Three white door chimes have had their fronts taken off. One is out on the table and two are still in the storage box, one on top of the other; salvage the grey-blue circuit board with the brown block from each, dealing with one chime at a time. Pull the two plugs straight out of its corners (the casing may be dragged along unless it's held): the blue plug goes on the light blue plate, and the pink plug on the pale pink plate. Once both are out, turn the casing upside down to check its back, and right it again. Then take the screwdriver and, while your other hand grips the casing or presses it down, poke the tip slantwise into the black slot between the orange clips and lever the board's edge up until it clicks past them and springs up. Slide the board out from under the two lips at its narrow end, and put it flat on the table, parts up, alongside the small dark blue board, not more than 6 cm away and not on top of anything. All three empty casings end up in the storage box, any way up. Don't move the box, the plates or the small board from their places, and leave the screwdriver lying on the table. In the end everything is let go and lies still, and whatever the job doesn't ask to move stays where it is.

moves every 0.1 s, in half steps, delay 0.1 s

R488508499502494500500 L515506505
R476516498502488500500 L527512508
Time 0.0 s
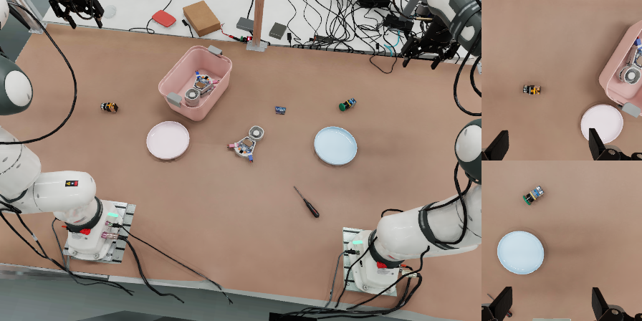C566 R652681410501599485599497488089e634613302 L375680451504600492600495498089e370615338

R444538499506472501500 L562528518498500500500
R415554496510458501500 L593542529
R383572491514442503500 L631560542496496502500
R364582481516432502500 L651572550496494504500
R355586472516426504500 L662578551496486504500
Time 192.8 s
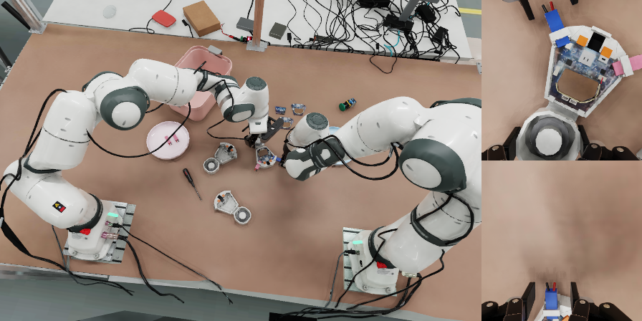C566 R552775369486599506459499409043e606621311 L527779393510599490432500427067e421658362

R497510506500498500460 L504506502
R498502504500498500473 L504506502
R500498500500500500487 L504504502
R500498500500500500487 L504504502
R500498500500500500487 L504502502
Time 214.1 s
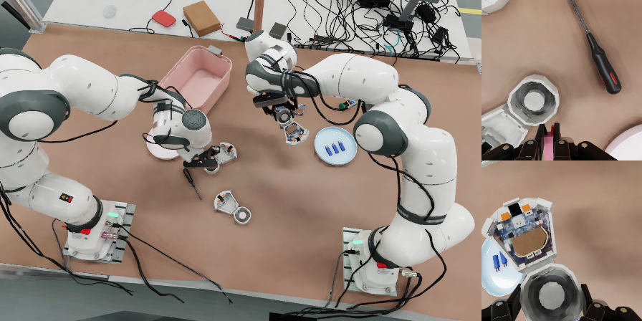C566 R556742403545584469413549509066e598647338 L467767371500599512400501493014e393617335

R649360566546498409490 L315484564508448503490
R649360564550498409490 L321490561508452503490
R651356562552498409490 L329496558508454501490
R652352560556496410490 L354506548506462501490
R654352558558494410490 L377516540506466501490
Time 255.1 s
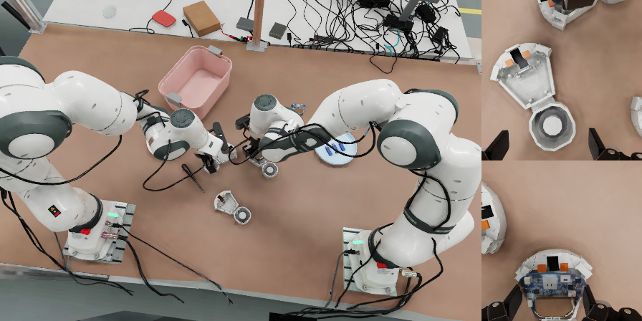C566 R525772377501600500585500552071e602631326 L477766364516599506534501406089e398616327

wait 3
R500490500 L502506500
R500480500 L500512498
R506468518498506500490 L500526498
R513456533496514498490 L502540498
R525456572491528495490 L502556498
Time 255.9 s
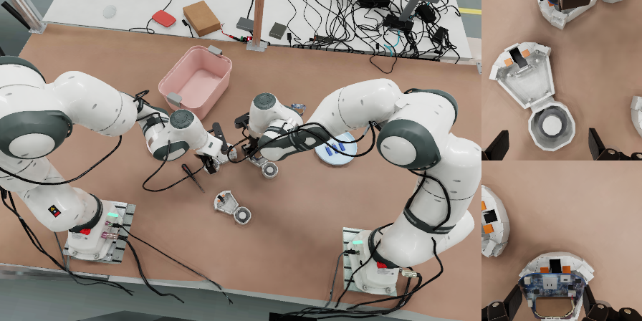C566 R524771378500600499586501551071e602632326 L477767364517598506533500406089e398617328

R532460603487542493490 L502566500
R537482639483556492490 L504564502
R538510663479566492490 L506558501
R532538672477570494490 L510542503
R524556672475572494490 L513530505
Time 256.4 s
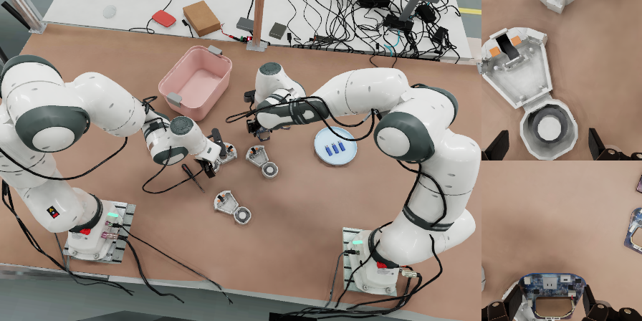C566 R531764395502600491596501529071e604635331 L476775363517598506532500405089e403620333

R514562649478562496490 L515516507
R506558628482552498490 L517510508
R496552587490538497490 L515506509
R491544557494526497490 L515506509
R489534529498516496490 L513506509
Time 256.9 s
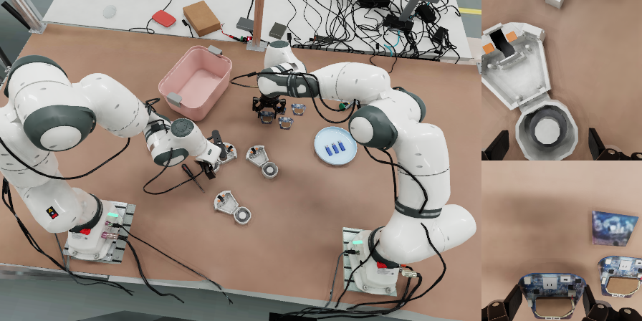C566 R537774422497597476600502492071e602658347 L476778363517598505532500405089e406622334

R489526515500510496490 L513506509
R493518507502508496490 L513508507
R494512505501506494490 L508508503
R494508505501506494490 L504506502498500502460
R495506507504506496490 L500504500498502502460
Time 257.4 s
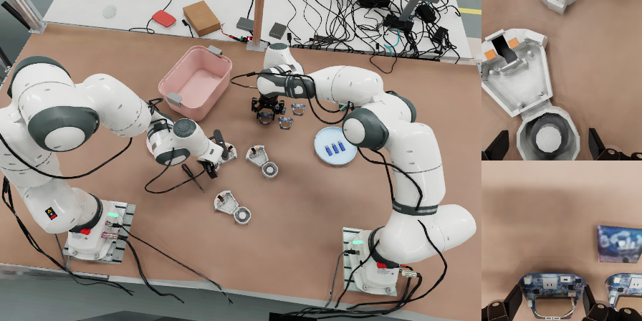C566 R536780424495597474599502489071e601665350 L478779364517598506533500406088e407623334

R497502506503506494490 L496500500500502502460
R499502506503506494490 L496496500500502502460
R499500508504506496490 L494486501500500500460
R499500508504506496490 L496476500500500500460
R499500506504504496490 L495448507500500500460
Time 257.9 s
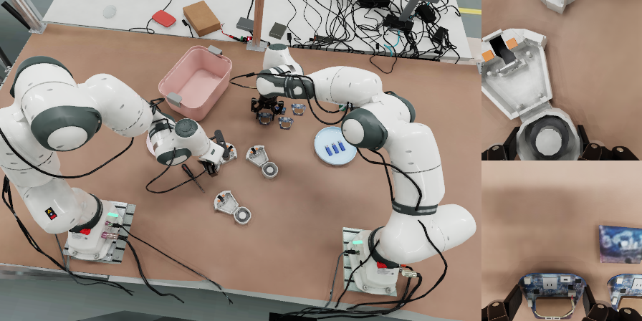C566 R536780424496597475599501488071e600665350 L478779364516599506533500406066e407623334

R498500504 L493420515
L493378533
L490344547
L484324568
R504502504 L479318578
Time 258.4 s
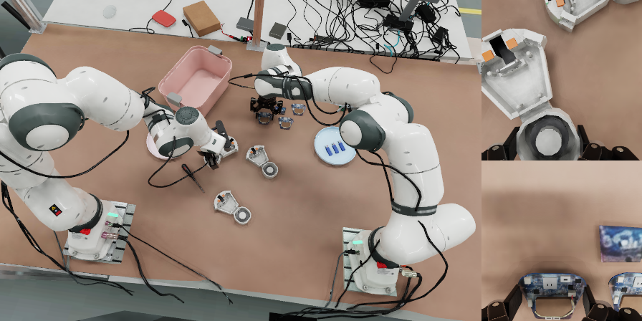C566 R535780424497597476599500487071e599665349 L479767369515599505534499406066e400619332

R502500502 L475334595504500498490
L474354605
L471392623500496498490
L471422637498494496490
L468454650498490496490
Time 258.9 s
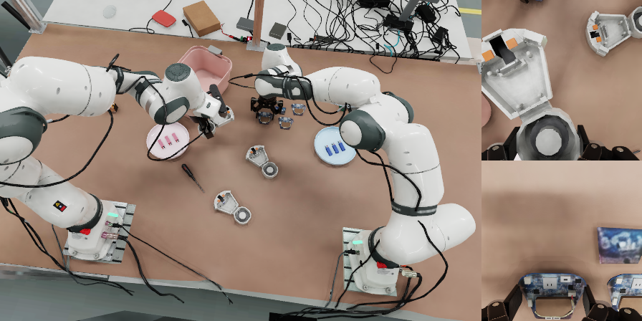C566 R536780424497597476599499487071e599665349 L475742388514599508536502407066e388612322

L469476658498490496490
L467494662496490496490
L465502666496490496490
L462504668496490496490
L456500667498492498490
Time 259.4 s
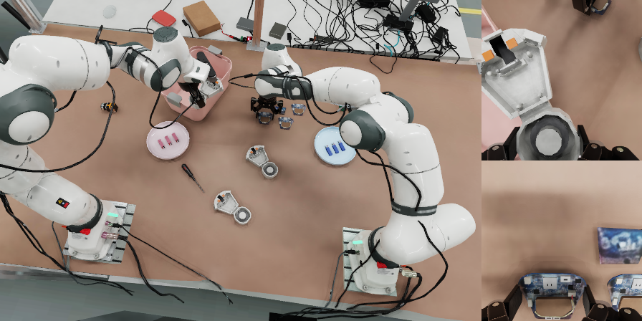C566 R536780425497597476599499487071e599665349 L464735420514599509547501412066e388615333

L458510651498494498490
L461520636500494498490
L472548605
L481570578500500498490
L497596549
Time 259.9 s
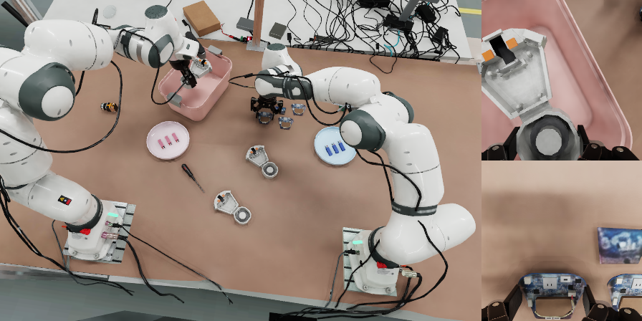C566 R536780425497597476599500487071e599665349 L453740445513599509554501416066e390622347

L507610531502504496490
L514614521504506496490
L514612517504506496490
L511596515504506496490
L511580515504506498490
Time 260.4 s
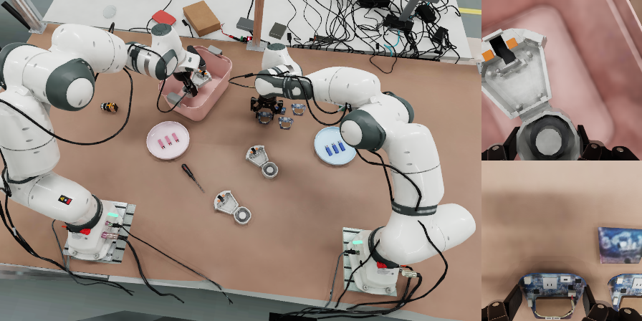C566 R535780425497597476599500487071e600665349 L452762448513599508555499417066e394631358

L512558517506506497490
L512540517506506497490e501528528
L512526517506506497490e498520520
L511516515504504496490
L513510513503502494490
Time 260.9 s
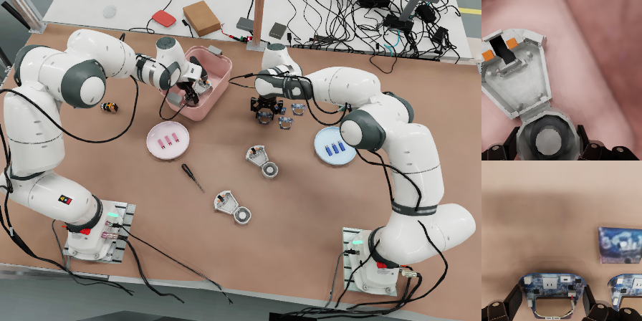C566 R535780424497597476599500487071e600665349 L452775449512599508554500416066e396638364

L515506513503502494490
L515502511504502496490
L515500511504502496490
L515496511504502496490
L515496509504500496490
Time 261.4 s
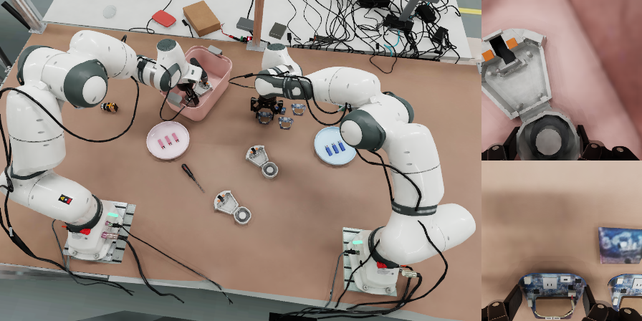C566 R535780424497597476599500487071e600665349 L452777449512599508553500415066e396639366

L513494509504500496490
L513494509504500496490
L513494509504500496490
L513494509504500496490
L513496507
L509496505
L504498504
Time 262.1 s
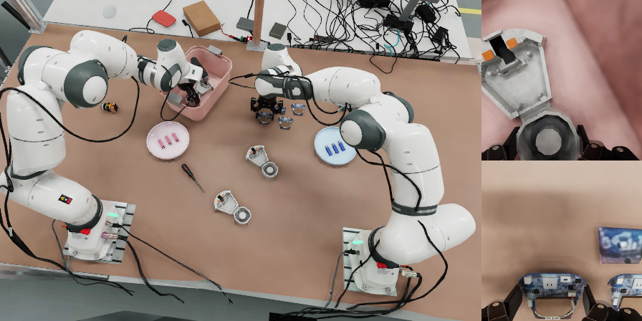C566 R536780424497597476599500487071e600665349 L453777450513599509553501415066e396640366

hold
hold
hold
hold
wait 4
R500500500500500500514 L500500500500500500516
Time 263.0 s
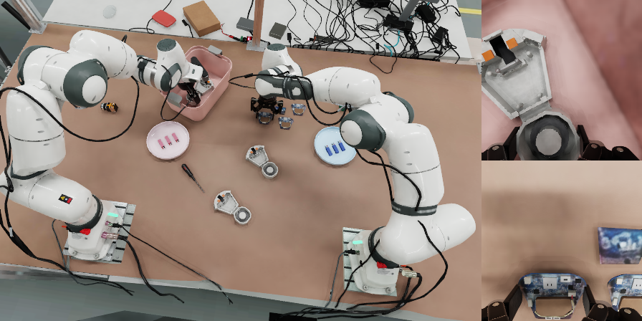C566 R536780424497597476599500487071e600665349 L454777450514599509553500415066e396640366

R500500500500500500514 L500500500500500500516
R500500500500500500514 L500500500500500500516
R500500500500500500510 L500500498500500500510
hold
hold
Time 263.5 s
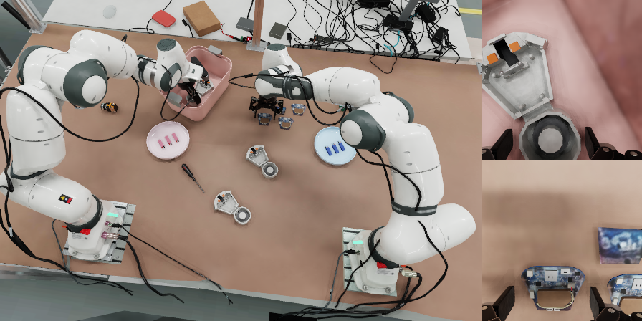C566 R536780424497597476599500487084e600665349 L454777451514599509553500415082e396639366

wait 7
R502488500 L498488498
R502478500 L498476498
R514452497 L498442498
R525428492 L498410498
R556406479502498498500 L496370496
R585394464504498498500 L493342493
R620394449506496497500 L491328489
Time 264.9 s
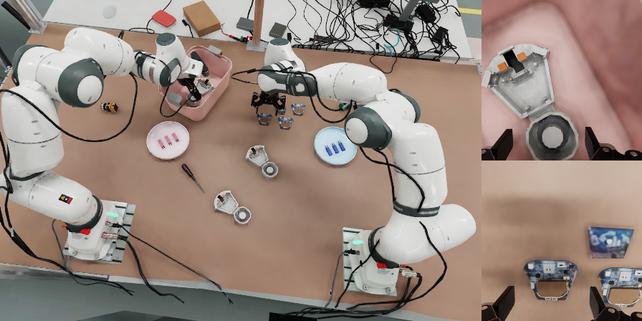C566 R538773426497597478599501487084e602659347 L455768452514598510553501415082e395636363

R645402438508496497500 L491324487
R662412428508496497500 L504338476496494498500
R668420424510498497500 L517352464496490498500
R667424422510498499500 L551384441496480496500
R664424424512498499500 L579408420496470496500
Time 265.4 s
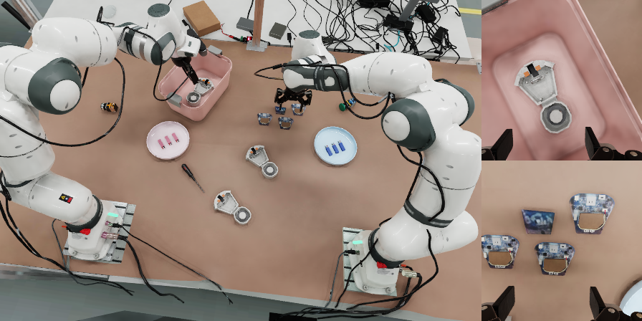C566 R561758420499598483600499490084e614637337 L455741451513598511554503416082e390625352

R660424427512498501500 L609442397496460498500
R658422431512500501500 L625468380496454500500
R654420433512500503500 L628484369496452502500
R653420435513500505500 L626490368498450502500
R649418438515500505500 L618490370498446502500
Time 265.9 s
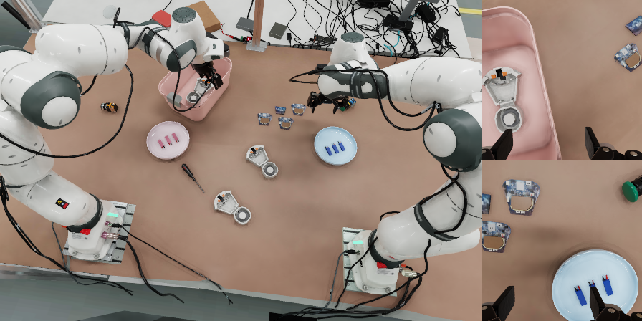C566 R595745408502599490600497495084e625619315 L480731433512598513575500434082e396622343

R647418440515500505500 L615488375500442502500
R629424446513502507500 L611488377498438502500
R612430451513502507500 L611486379498434502500
R579444464511502507500 L613492381500428502500
R554456475509502507500 L614500385500424504500
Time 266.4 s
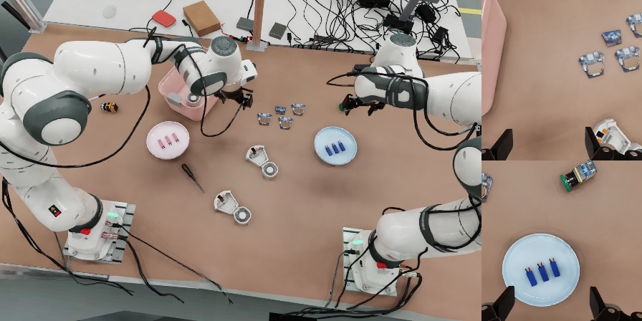C566 R623733399503600496600497496084e629612296 L503730406506599516595499468082e404622336

R523470488507502507500 L612522385500422504500
R504480498505502508500 L610538387500422504500
R494486503505504508500 L600568394500424504507
R490486505505504508500 L593590401500428504507
R491486507503504508500 L582614412500434504506
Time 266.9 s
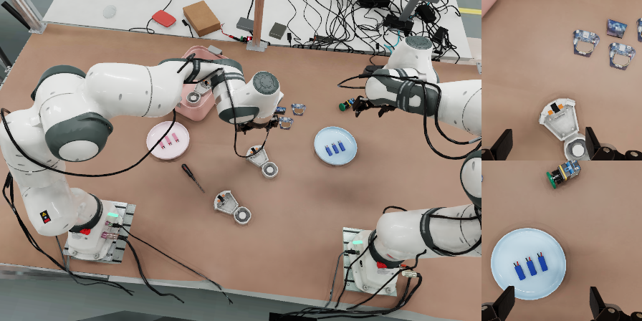C566 R629730396504600498600496497084e630611289 L523736379498599516598499518086e417628331

R491484507503504508500 L575630421500440504500
R495484507503502506500 L564626434502448504500
R496486504 L559618442502456504500
R496490504 L549586461502466502500
R496494502 L542558476502476500500
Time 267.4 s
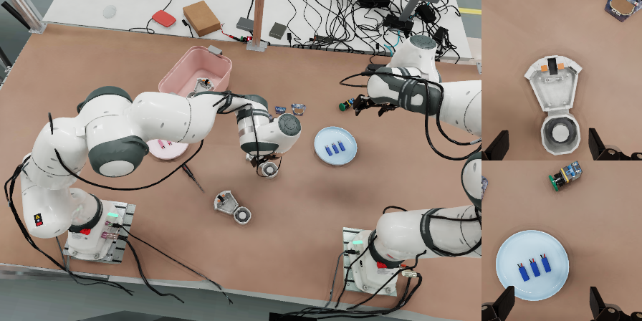C566 R628729396501600500600499496084e630610288 L533761362491599514586501551089e432642329

R496500500 L529526493502486500500
L520502502502492498500
L515490507
L511486505e502504502
L510488503
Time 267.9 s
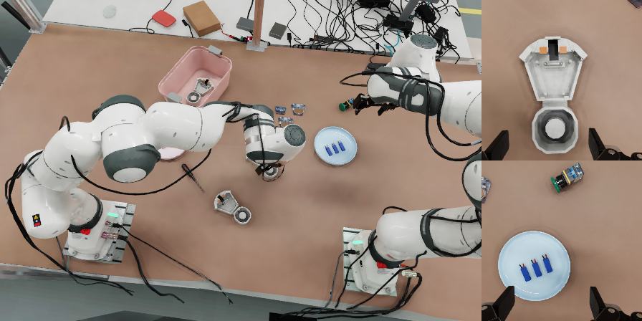C566 R628728397500600500600500496084e630610288 L537767359490599514582501557089e437648328

L508490501
L506492501
L502496500
hold
hold
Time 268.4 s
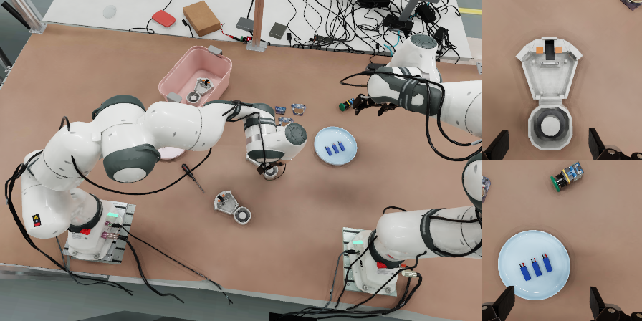C566 R628728396500600500600500496085e630610288 L538766360491599514581499558089e437648328

hold
hold
hold
hold
hold
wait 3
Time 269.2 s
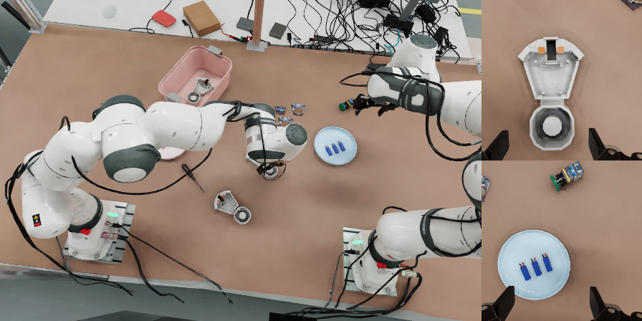C566 R628729396500600500600500496085e630610288 L538766360490599514581500558089e437649328

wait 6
L500504500
L500512500
L502524500
L502536500
L506548499
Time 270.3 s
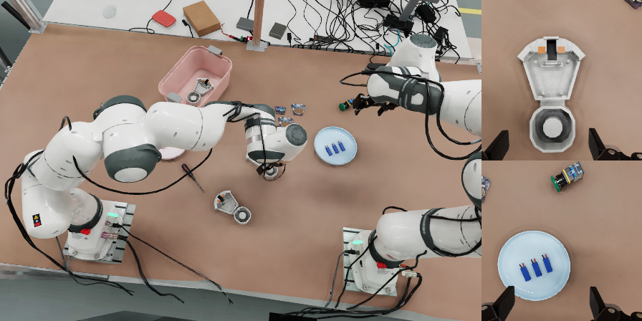C566 R628729397500600500600500496085e630610288 L537768360489598514581501558089e438650328

L508556499
L510552501
L510546501
L510532503
L510520503
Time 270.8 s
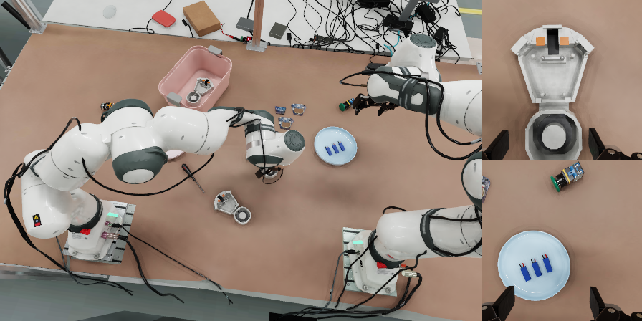C566 R628729397500600500600500496085e630610288 L537777359488598513581502558089e440654329

L511510505
L509504505
L508500503
L506500503
L506500503
L506502503
